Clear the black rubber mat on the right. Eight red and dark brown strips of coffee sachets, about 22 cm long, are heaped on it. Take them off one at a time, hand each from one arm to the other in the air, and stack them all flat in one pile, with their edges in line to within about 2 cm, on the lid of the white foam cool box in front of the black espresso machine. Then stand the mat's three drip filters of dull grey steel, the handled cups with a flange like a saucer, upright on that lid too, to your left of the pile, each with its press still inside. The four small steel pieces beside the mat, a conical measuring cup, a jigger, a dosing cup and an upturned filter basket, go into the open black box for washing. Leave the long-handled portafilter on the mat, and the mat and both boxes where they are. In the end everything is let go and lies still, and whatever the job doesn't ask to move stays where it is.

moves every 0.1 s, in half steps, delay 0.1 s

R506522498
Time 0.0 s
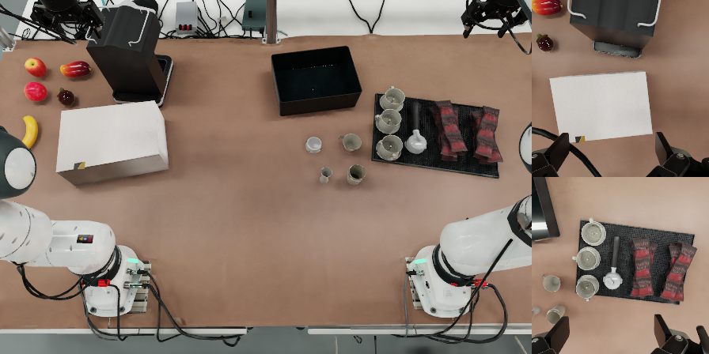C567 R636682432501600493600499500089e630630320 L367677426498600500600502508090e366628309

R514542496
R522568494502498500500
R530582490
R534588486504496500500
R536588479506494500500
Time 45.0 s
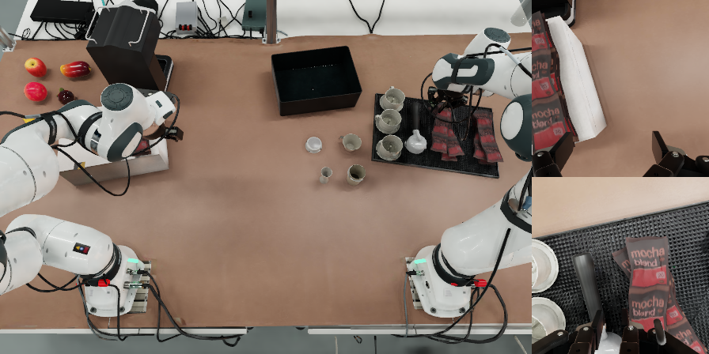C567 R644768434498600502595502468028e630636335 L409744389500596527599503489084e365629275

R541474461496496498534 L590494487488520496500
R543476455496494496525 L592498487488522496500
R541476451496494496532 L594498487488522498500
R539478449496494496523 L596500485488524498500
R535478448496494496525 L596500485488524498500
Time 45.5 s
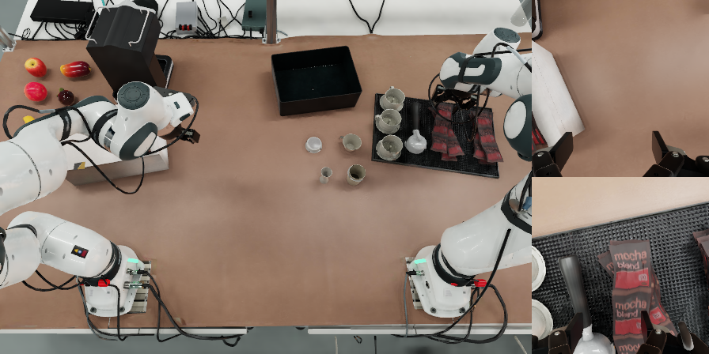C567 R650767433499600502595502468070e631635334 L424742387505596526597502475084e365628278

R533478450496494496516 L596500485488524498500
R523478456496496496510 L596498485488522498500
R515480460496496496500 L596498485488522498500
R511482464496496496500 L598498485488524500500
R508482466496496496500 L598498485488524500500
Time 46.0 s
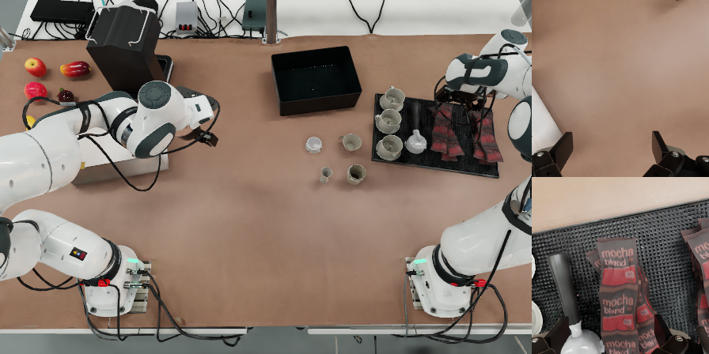C567 R653767430499600501595501469090e632635332 L439740385508597525592502462084e368627284

R508482466496496496500 L596500485490524500500
R506482466496496496500 L596500485490524500500
R506482472 L590502487490522500500
R502486480 L580502489490520500500
R502492488 L568502491490516502500
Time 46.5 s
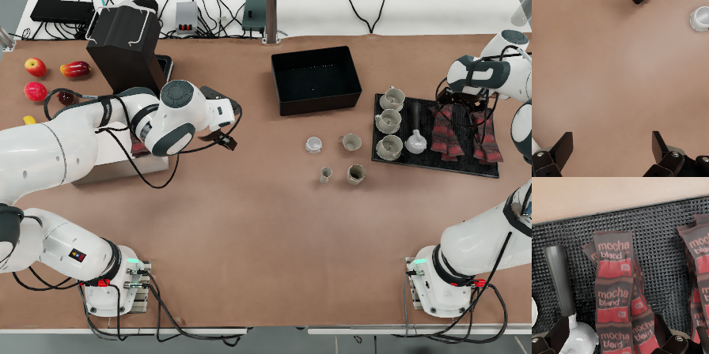C567 R654765427500600500596500472090e632634330 L455739383512597522586501449084e371627290

R500498496 L546504495490512502500
R500504502 L540502495492510502500
R500506506 L534502494492510502500
R500506506 L532502492494510502500
R500506508 L532502492494508502500
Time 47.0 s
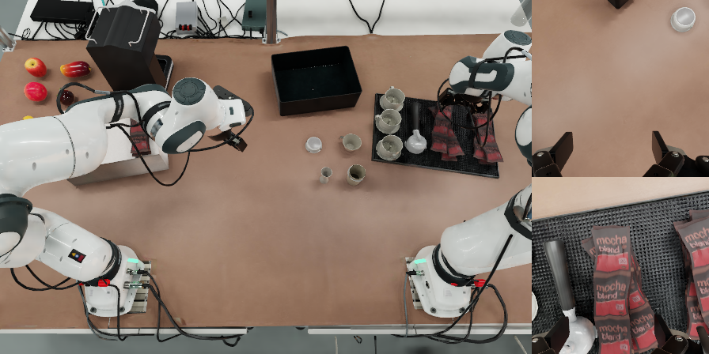C567 R654764425500600500596500471090e632633328 L462739383514597520582500443084e374627295

R500506508 L530504492494508504500
R500506508 L530504494494508504500
R500506508 L530504496494508504500
R500506508 L524504498494506504500
R500506508 L518506498494506504500
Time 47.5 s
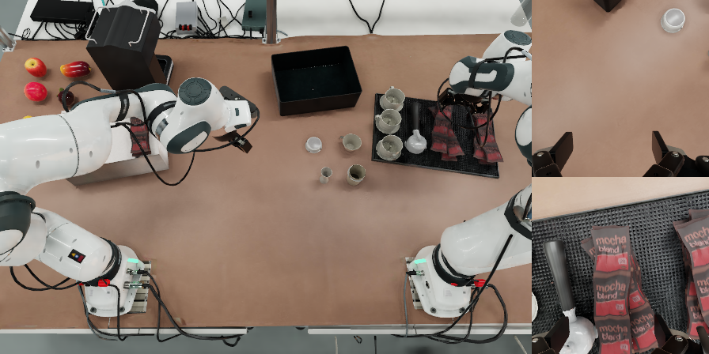C567 R654764425500600500596499471090e632633328 L466738382515597520580500440084e375627296

R500504508 L512506498494504504500
R500504508 L508506498494504504500
R500502508 L506506498494502504500
R500500506 L506504498494502504500
L508504498
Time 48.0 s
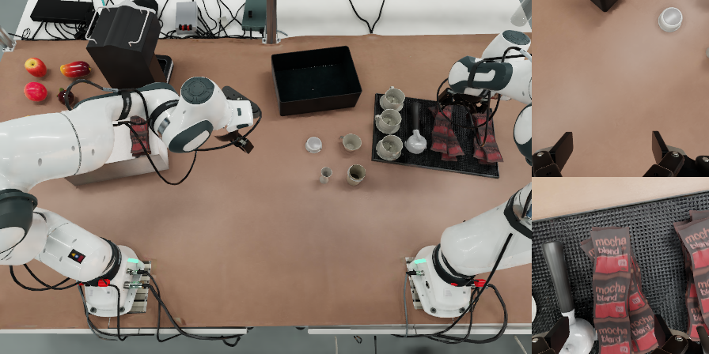C567 R655765426501600499596499471090e632633329 L467738382515597519579500439084e376627297

L508504500
L504504502
hold
L496500502
L496498500
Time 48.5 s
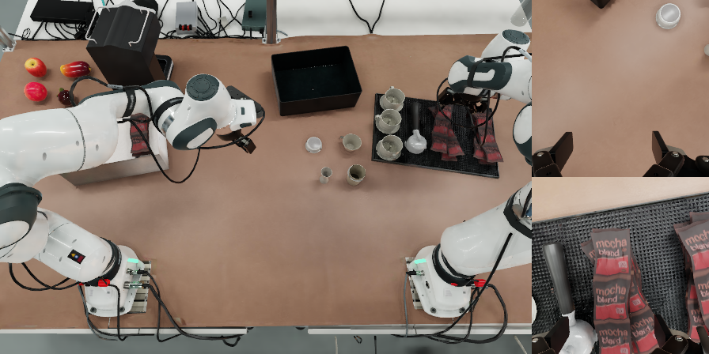C567 R655765426501600499596499471090e632633329 L468739382514598516579499438084e377627300

L496496498
L498496498
L496496498
L496496500
L496496500
L496496500
R502516510 L500496498
R506534522 L502496498
R511556538 L506496498502502500500
R515574552 L508496498
R513588556500500504495 L512496496500504500500
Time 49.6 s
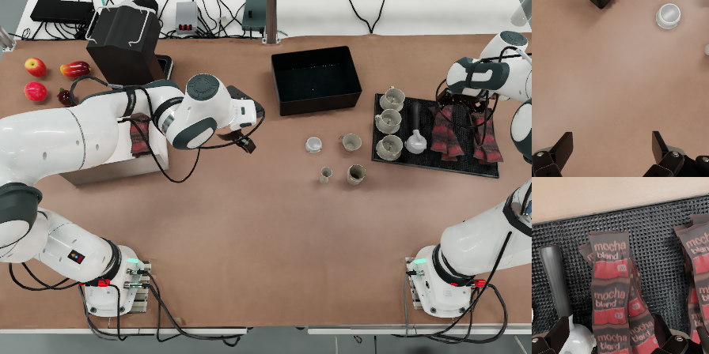C567 R655767428502600500596498471090e632635332 L469739382514598517578499438084e377627300

R513596554500500506495 L514496496
R511586542500498506495 L518498496500504500500
R510572530 L520500496500506500500
R506552520502496504500 L522502496500506500500
R502538516502496504500 L524504496498506500500
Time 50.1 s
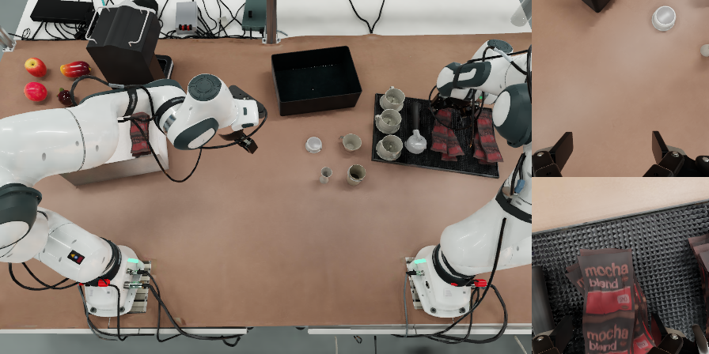C567 R657782434502600498595497469084e631642345 L470738381514597517577500436084e377627300

R500522512504496506500 L526506498498506500500
R500510510504496506500 L528506498498506500500
R502506510504496506500 L530508498498506500505
R502504508502496506500 L532510498496506500505
R502504508502496506500 L532510498496508500500
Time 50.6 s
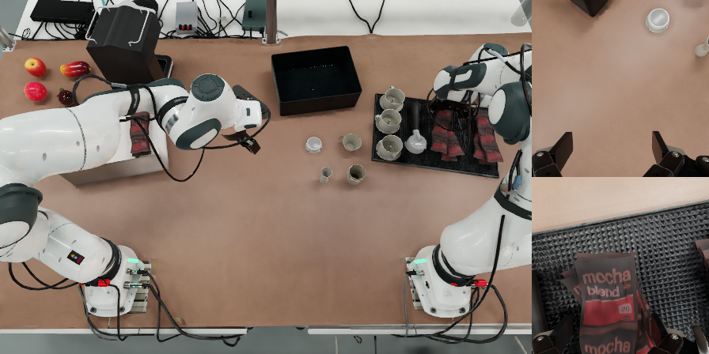C567 R657785435503600499595497469084e631644347 L473737381515597517575500434087e377627300

R500504508502496506500 L532510498496508500500
R502504506502496504460 L532510498498506500500
R502504504500498502460 L532510498498506500500
R502504502500498502460 L532510498498506500500
R500502502500500500460 L532510498496506500500
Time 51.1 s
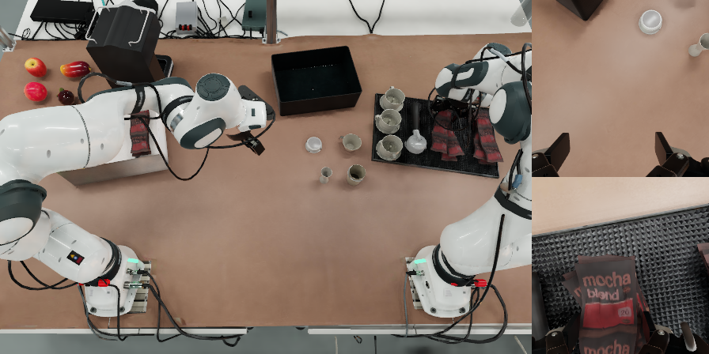C567 R657785435500600500596500470063e632644348 L476737380515597517573501431090e379628302

R498498500500500500460 L532510498496506500500
R498498500500500500460 L532510498496506500500
R498474500500500500460 L534510498498506500500
R500452498 L534510498498506500500
R492424496 L534510496498506500500
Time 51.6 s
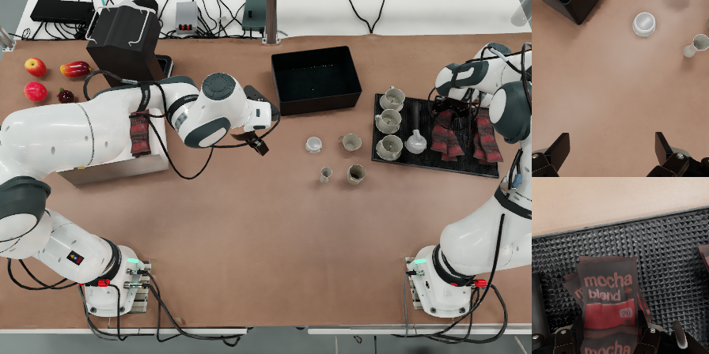C567 R657785436500600500596500471057e632644348 L479736380516597516570501429090e380628304

R484400488498502500490 L534508496496506500500
R462392477498506500490 L532508496496506500500
R444394467498510498490 L532508498496506500500
R425414457496514496490 L532510498496506500500
R415436447496516494490 L532510498498508500500
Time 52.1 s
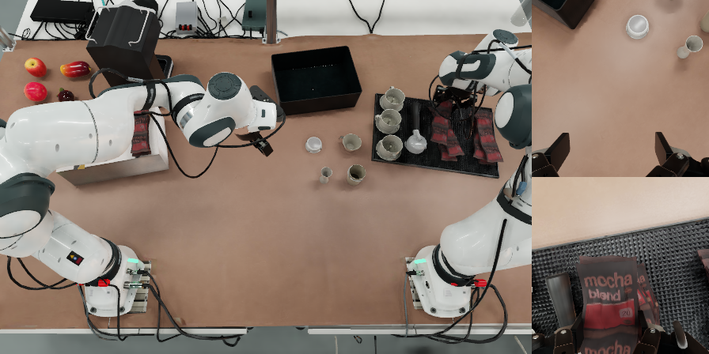C567 R652773439497600501595503469057e631640342 L483736380516597516568501427090e381629305

R409454441496518494490 L534510498498508500500
R411464439496518494490 L534510496498508500500
R413464441496518494490 L534510496496506500500
R415462443498518494490 L534510496496506500500
R415460445498518494490 L534510498496506500500
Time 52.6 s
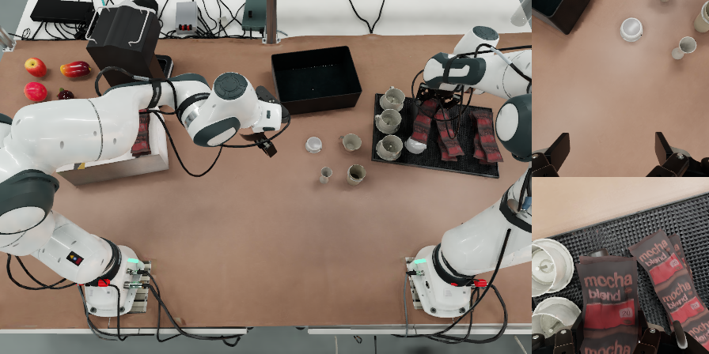C567 R634768435497600500592503461057e627636335 L486736379516597515565501424090e383629307

R415458445498518494490 L534510498496506498500
R417458445498518494490 L534512498496506498500
R419458445498518494490 L534512498496506500500
R421458445498518494490 L534514498498506500500
R421460447498518494490 L536514499498506500500
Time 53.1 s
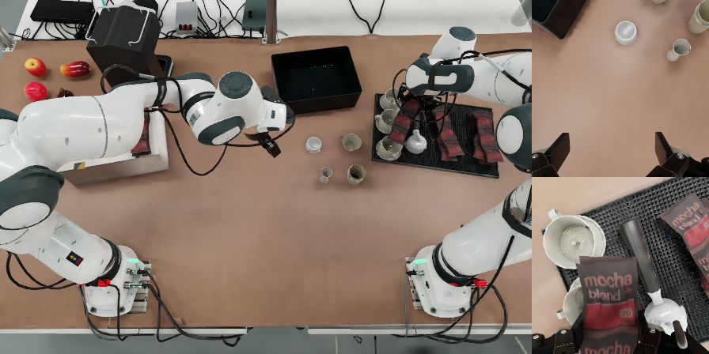C567 R616765431497600500588503453057e624634331 L489736379517598515563501422090e384630309

R421460447498518492490 L536516499496506498500
R423460447500518492490 L534516498496504498500
R423460447500518492490 L534518500
R425460447500518492490 L534518502498504498500
R427460449500518492490 L534520502
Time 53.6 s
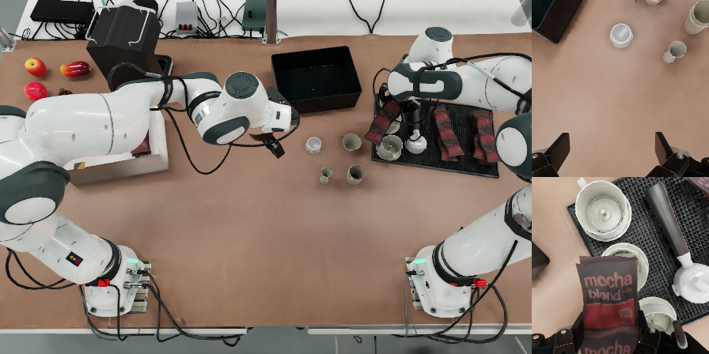C567 R597762426497600500583503445057e622633327 L492737380517598514561501421090e386631312

R429462451500518492490 L534520502496504498500
R431462453500518492490 L534520502
R431460455500518492490 L534522504
R431458459500518492490 L532522504
R429458463500518490490 L532524504
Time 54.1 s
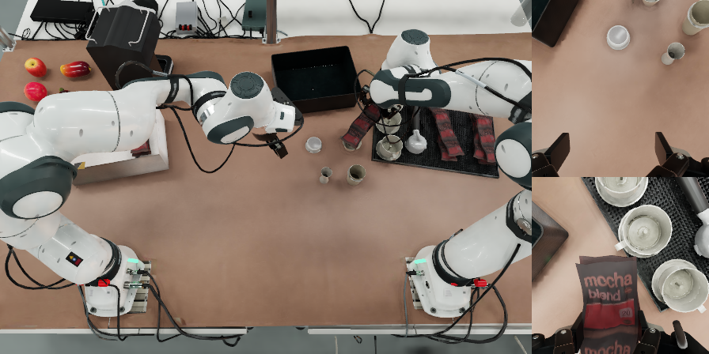C567 R579759420496600499578503438057e619632324 L495739380517598513560501420090e388632315

R428458465500518490490 L532524504
R428460467502518490490 L532524504
R428462469502520490490 L532524506
R430464471502520490490 L532524506
R428466473502520490490 L532524506
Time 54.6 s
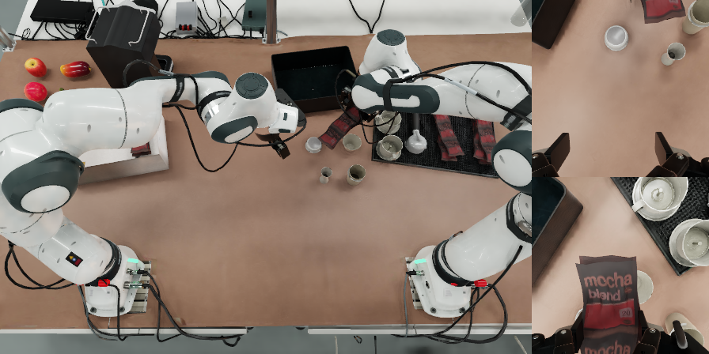C567 R562754415496600499572502431057e616632323 L497741381516598513558501419090e390633317

R428470477502518490490 L532524506
R426474479502518490490 L532524506
R426478481500518490490 L532524508500496496500
R424480481500518488490 L532524508500496494500
R426482481502516488490 L532524506500494494500
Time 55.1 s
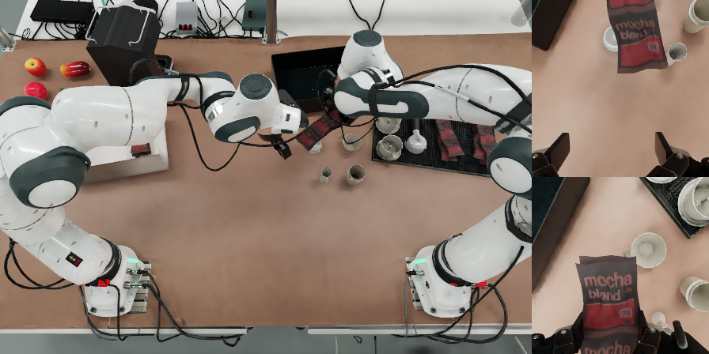C567 R545750409495600499566502425057e613633323 L498744382515598512557501418090e391635320

R452486489502514488490 L530520504498494494500
R460490485504512490490 L528518504498494494500
R470492486504510490490 L526514504498494494500
R474490484504508490490 L526514504500494494500
R478490486504508488490 L524514504500494494500
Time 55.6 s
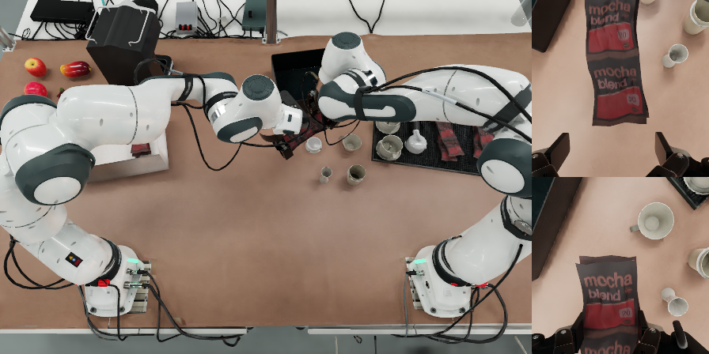C567 R532749405495600498562501421057e609634324 L499745383516598512557501418090e392636321

R484490488504506488490 L524514504500494494500
R490492490504506488490 L524514502498494494500
R494492492504506490490 L524514502498494494500
R496492492504506490490 L524512502498494494500
R498492494504506490490 L524512502498494494500
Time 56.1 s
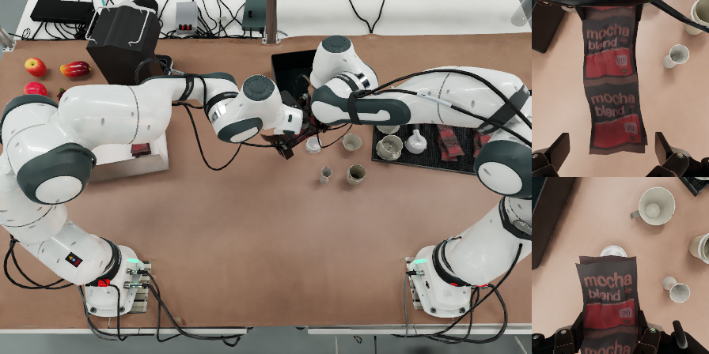C567 R527748402495600497561501421057e607635324 L500746383516598513557501418090e393636322

R496492492506506490490 L522512502498496496500
R496492492506506490490 L516510502
R500492496506506490490 L510506502
R506492500506506490490
R510494504506506490490
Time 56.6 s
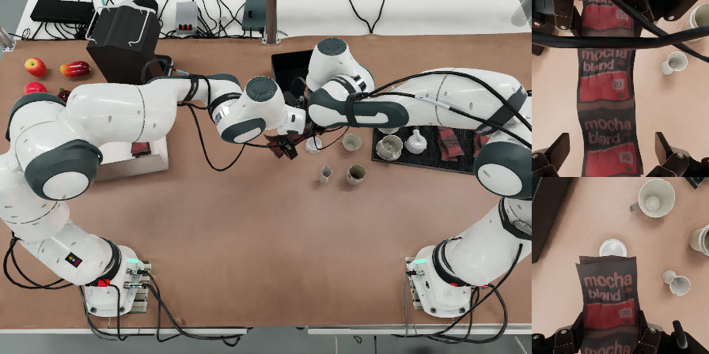C567 R524748400495600497561501421057e607635324 L503748384518598512559499419090e395637324

R512494506506506490490 L496494498
R512494506506504490490 L496496496
R512494506506504490490 L494496496
R510494502504504490490 L494496496
R508494500502504494490 L494496496
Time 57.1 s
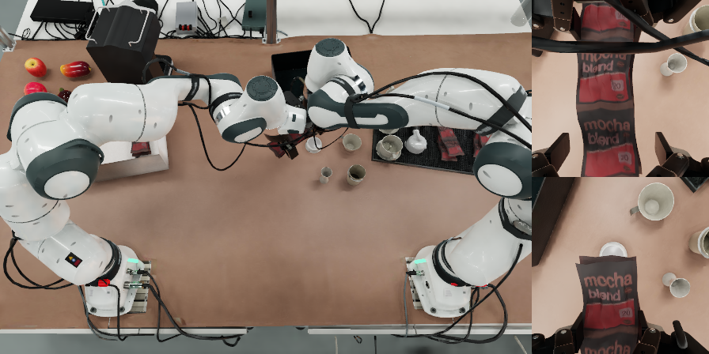C567 R525748401498600499561501420057e607635324 L503748384518598512559499419090e395638324

R504496500 L494496498
R504498502 L494496498
R506500502 L494496498
R504500502 L492496498
L492498498
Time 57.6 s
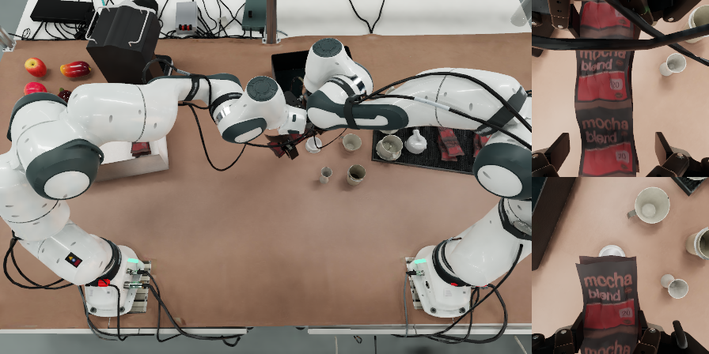C567 R526747401500600500559500419057e606635324 L504748384518598512559499419090e395638324

L492498498
L492500498
L492502498
L494502498
L496502500
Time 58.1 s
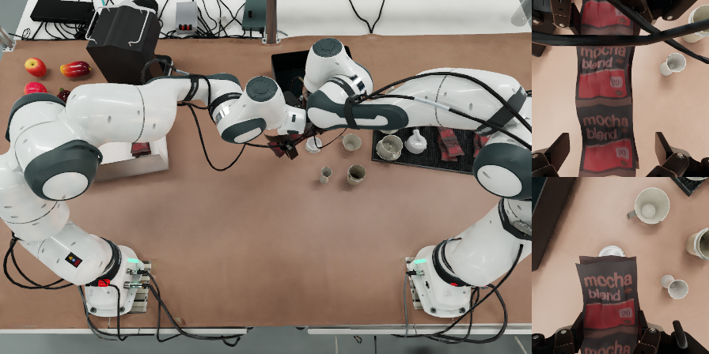C567 R526747401500600500559500419057e606635324 L503748384518598512559499419090e394637324

hold
hold
hold
hold
hold
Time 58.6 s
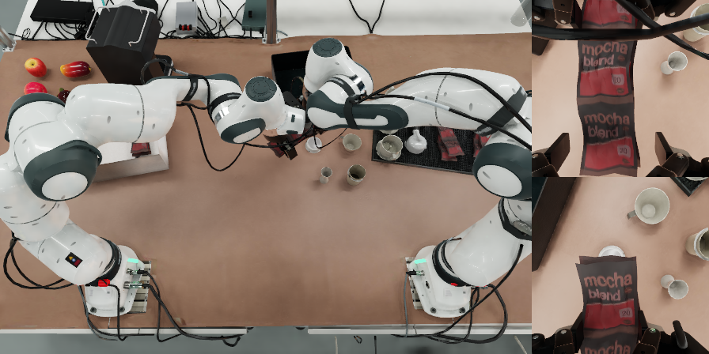C567 R526747401500600500559500419057e606635324 L502748384517598512559500419090e394637324

L502504502
L500508506
L500508506
L502508504
L504508504
L504506502
L506506502500500500460
L506506502500500500460
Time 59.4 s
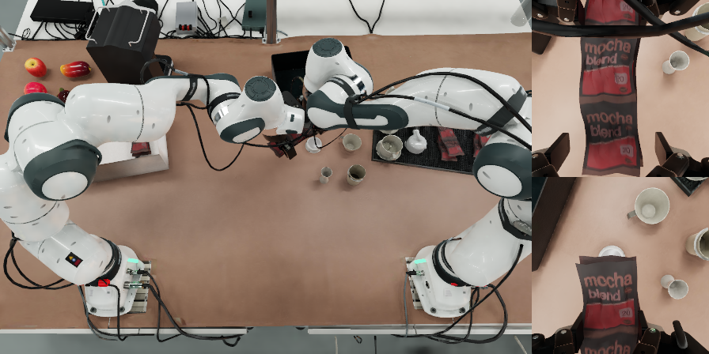C567 R526747401500600500559500419057e606635324 L502748384517598512559500419089e394637324

L506506502500500500460
L506506502500500500460
L506506502500500500460
L506506502500500500460
R502500498500500500520 L506506502500500500460
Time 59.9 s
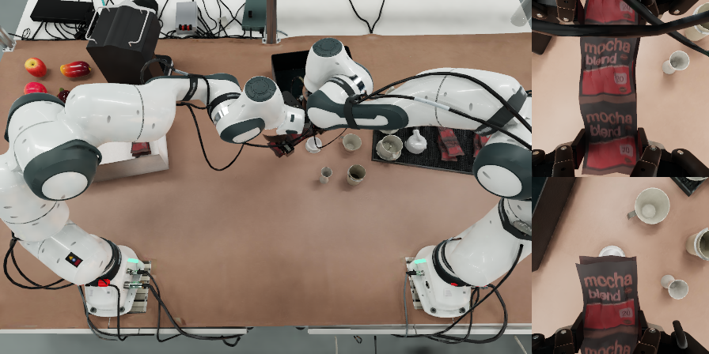C567 R526747401500600500559500419057e606635324 L502748384517598512559500419057e394637324

R502500498500500500520 L506506502
R502500498500500500520 L506506502
R500500498500500500514 L506506502
R516488508 L498498496
R530474520 L490490490
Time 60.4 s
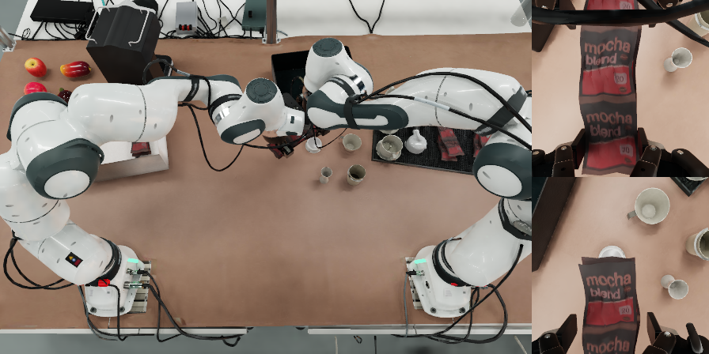C567 R526747401500600500559500419076e607635324 L502750384516598512559500419057e395638325

R552462529 L474486480
R568454535500496500500 L460486469
R584462529500492500500 L445486463
R590474521498490502500 L431482459502498498490
R596492507498486502500 L423476461500494498490
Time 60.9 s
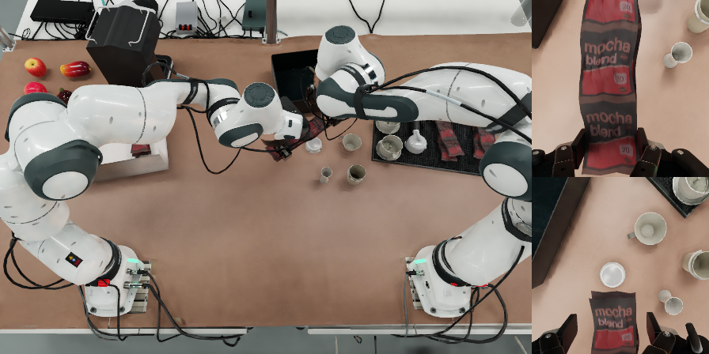C567 R535742407501600501561500421076e610633323 L500752382516598512559500419057e394637323

R596506495498486502500 L416474467500490498490
R596512489498484504500 L414474475500488496490
R594514489498484506500 L414478481502486496490
R592512491500484506500 L414480489502484496490
R590512493500486508500 L414482493500480498490
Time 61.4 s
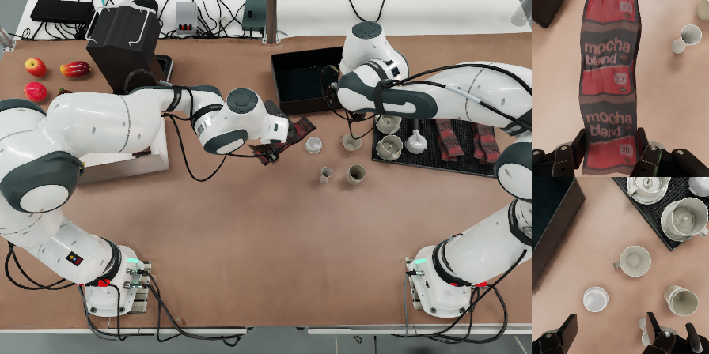C567 R554743409503600499569497427076e616631319 L489751379516598513563500422057e388633316

R588512493502486508500 L416482499500478498490
R586512493502486508500 L418480501500476496490
R586512493502486508500 L418480503502476496490
R586510495502486508500 L418480503502476496490
R588510495502486508500 L418482501502476496490
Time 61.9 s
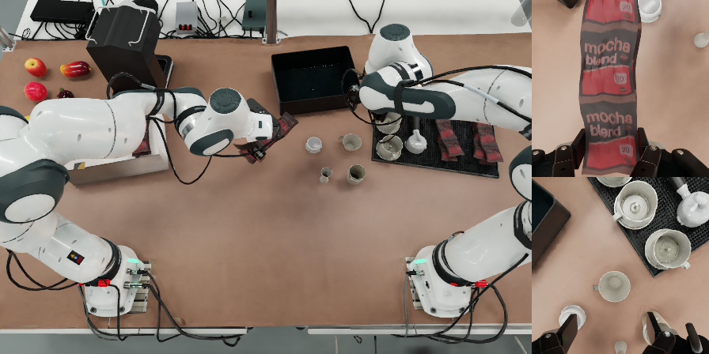C567 R571746410504600499575496434076e621629315 L478751380514598515572501430057e384630311

R588510497502484508500 L418480501502476496490
R586510497504484508500 L418482501502476496490
R586512497504484508500 L418480501502476496490
R586512497504486508500 L420480501502476496490
R586510497504486506500 L420480501502476496490
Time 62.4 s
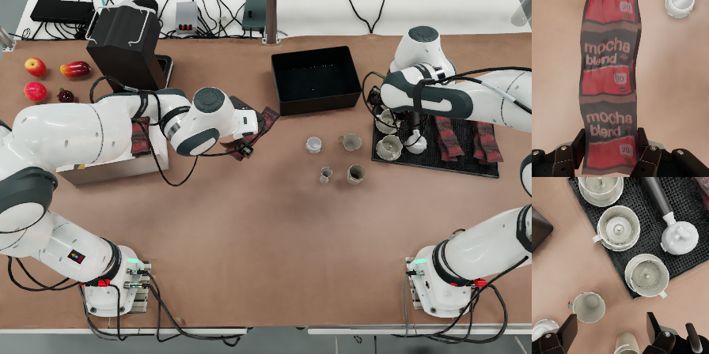C567 R589749411503600498582497443076e625628312 L467752382511598517580501440057e380629306

R586510499504486506500 L420482501502476496490
R586510499504484506500 L420482501502476496490
R588510501504484504504 L420482501502474496490
R590510501504484504500 L420482501502474496490
R590510503506484504505 L422482501502476496490
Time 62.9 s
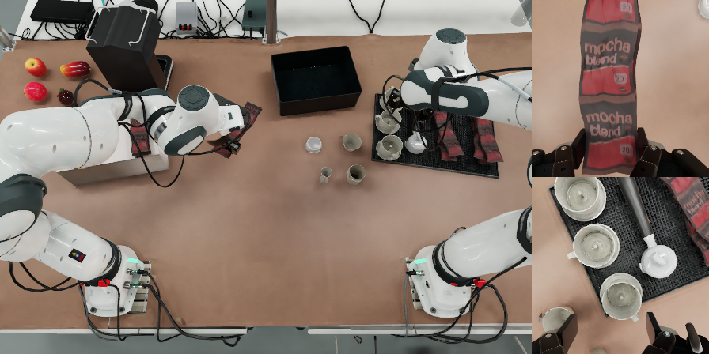C567 R606752412502600497587497451078e628628311 L456751385509598518587501451057e377628302

R590510503506484504500 L422482501502476494490
R592510503506484502500 L422482501502476494490
R592508501506484502500 L422484501502476496490
R592508503506484502500 L422484501502476496490
R592510503506484500500 L422484499502476496490
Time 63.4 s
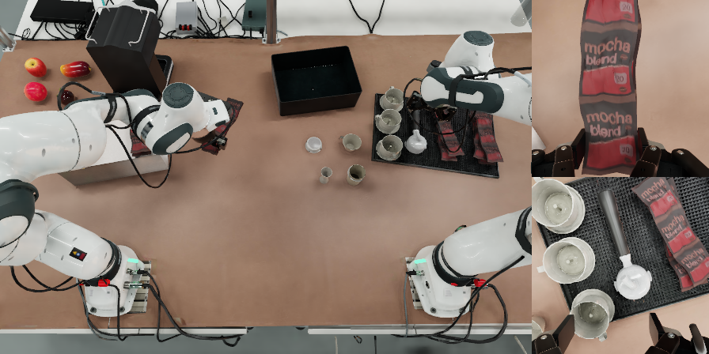C567 R623754413500600497592499460081e631628311 L444751387506598519593501463057e374627298

R594512505506484500500 L422484499502474496490
R594514505506482500500 L422482499502474496490
R596516507504482500500 L422482499502476496490
R596518509504482498500 L424482497502476496490
R596522513504484498500 L424484497502476496490
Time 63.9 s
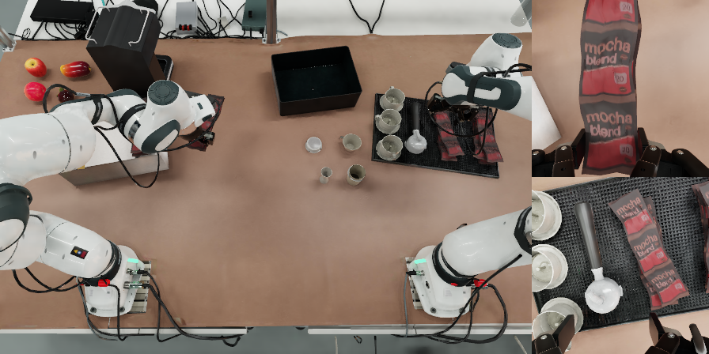C567 R640755413499600498595500470081e633628311 L433751390504598520597501476057e372627295

R596526515504484498500 L424484495502476496490
R598528519502484498500 L424484495502476496490
R600528521502484498500 L422484495502474496490
R600526525502484498500 L422484495502474496490
R598526527502484498500 L424484495502476496490
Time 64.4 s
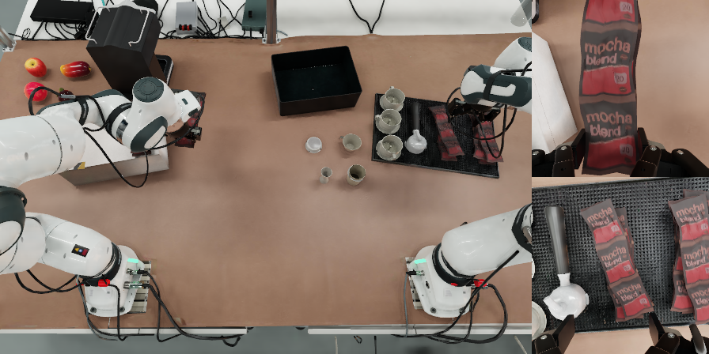C567 R657758412500600499598500481081e635629313 L422752392501598520599501489057e370627292

R596526527502486500500 L424484495502476496490
R596526527502486500500 L424484495502476496490
R598526529502486500500 L424484495502476498490
R598526529502486500500 L426484495502476498490
R572524527502490500500 L442484491502482498490
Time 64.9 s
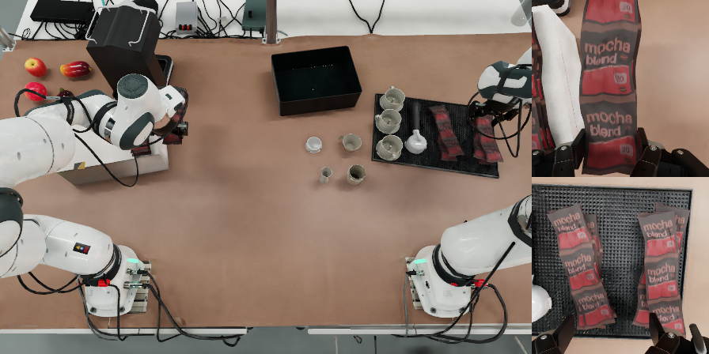C567 R674760413500600499600500491081e636630320 L411752395499598520600500502057e369627289

R564522525502492500500 L448484489502484498490
R556522525504492500500 L452484487502486498490
R554518523504494502500 L452486487502486500490
R550518523504494502500 L456486485502488500490
R546516521 L460484485502490500490
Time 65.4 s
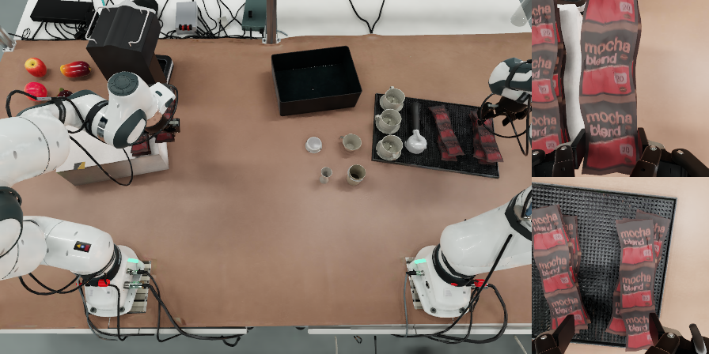C567 R685762414500600499600500498081e638632325 L405752396498598520599500510057e369627289

R540516521502496500500 L462484485502490500490
R534514518 L464484485502492500490
R532514518 L466484484502492500490
R530514516502498502500 L466484484502492500490
R530514516 L468484484502492500490
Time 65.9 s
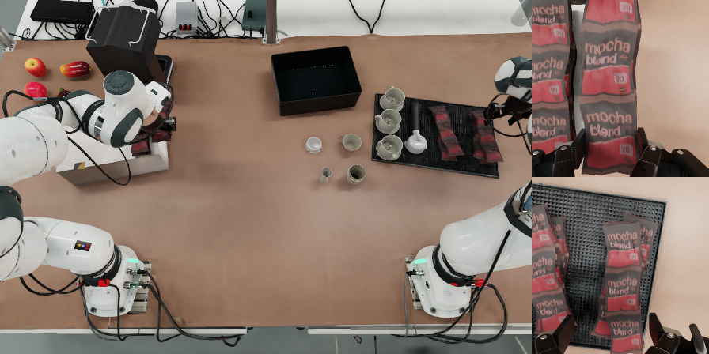C567 R690763415501600499600499501081e638633328 L402752397498598520599499514057e369627288

R528514514 L468484484502494500490
R522512514 L472484484
R516512512 L474484482
R512510512 L476484482
R508510512 L478484482
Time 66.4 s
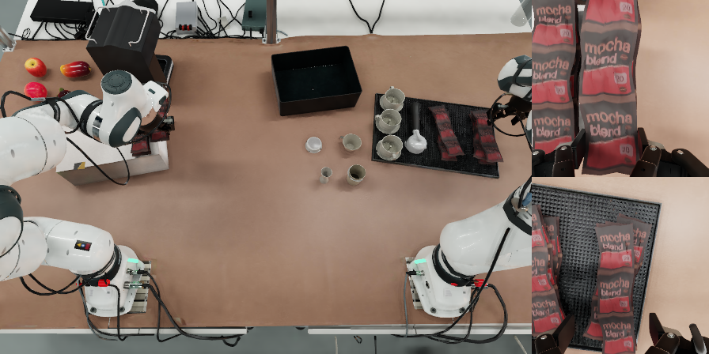C567 R693763416501600499600499502081e639634330 L401752397497598520599499516057e369627288

R508510512 L478484482
R508510512 L480484484
R510510510 L486484488
R508508508 L494486494
R504506506 L502492498
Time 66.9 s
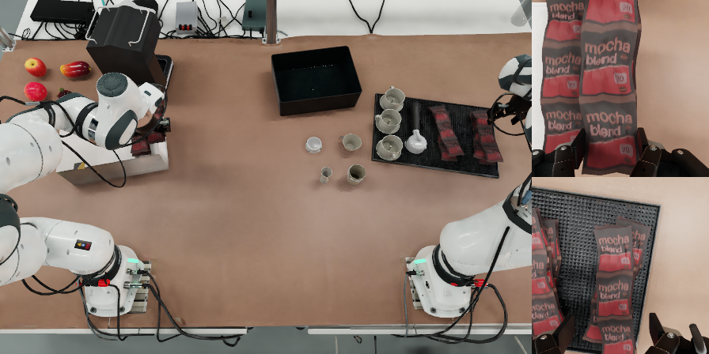C567 R693764417500600499600500501081e639635331 L398750395496598521598500518057e368627284

L506498502
L508502504
R496496500 L506506504
R496496500 L506506504
R496496500 L506506504
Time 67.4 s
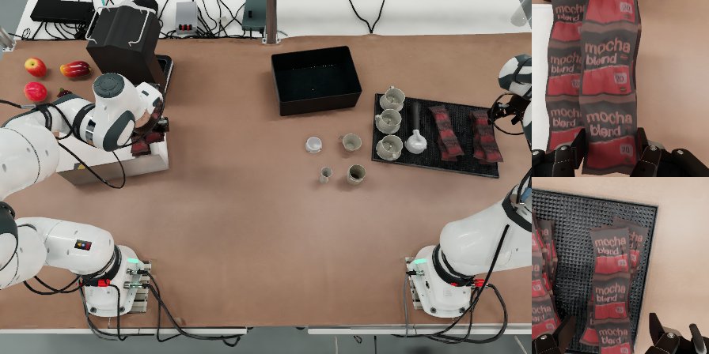C567 R694765417500600499600500501081e639635333 L397749395497598522598499518057e368628282

R496496498 L506506504
R496496498 L506506504
R496496498 L506506504
R498496498 L504504504
R498496498 L504504504
R498496498 L504502506
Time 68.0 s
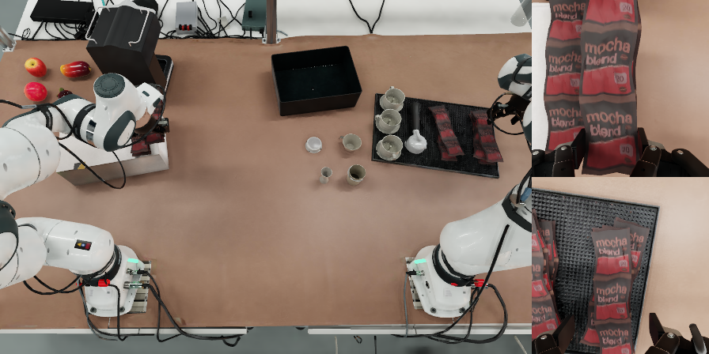C567 R694765417500600499600500501081e639635333 L397750394497598521599500517057e368627282

R498496498 L504498506
R498496498 L504498506
R498496498 L502498504
R498496498
R498498498
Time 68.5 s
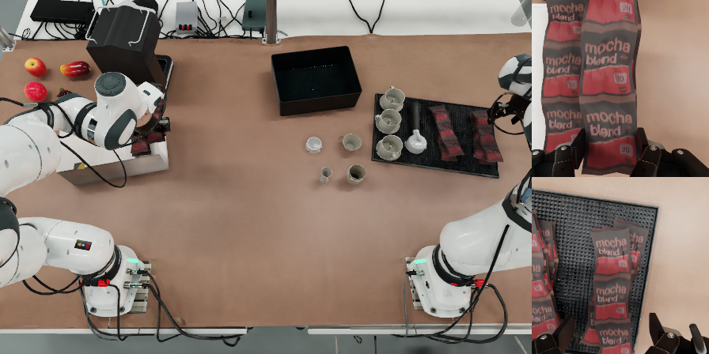C567 R694765418500600499600500501081e639635333 L398750395497598521599499517057e368627283

R496500496
R496502496
R498502496
R498502496
hold
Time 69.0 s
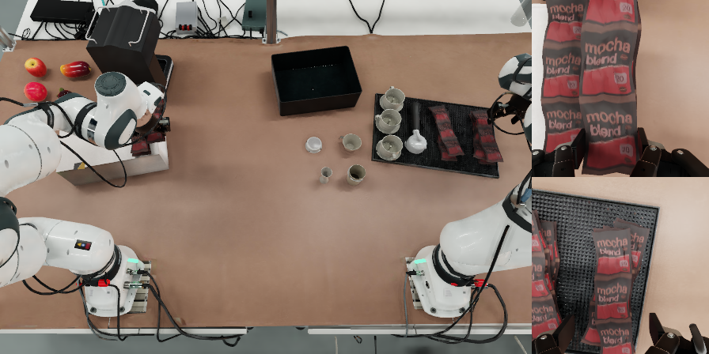C567 R694765417500600500600500501081e639635332 L398750395497598521599499517057e368627283

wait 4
R502518514 L480500494
R502536526 L462500489
R501558542500498498500 L436500481
R505580554 L416498475
R511598556 L412504469
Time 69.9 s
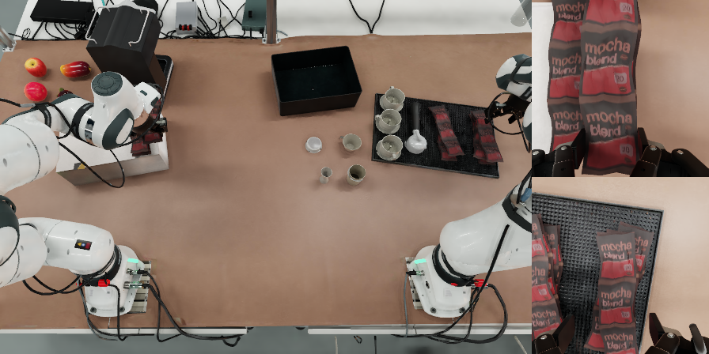C567 R692766419499600501600501501081e639636334 L394751395497598519599500517057e368627283

R517608556 L414510467
R521600546 L440516471
R521588536 L462520477
R520570526 L480520484
R516554522 L488520488
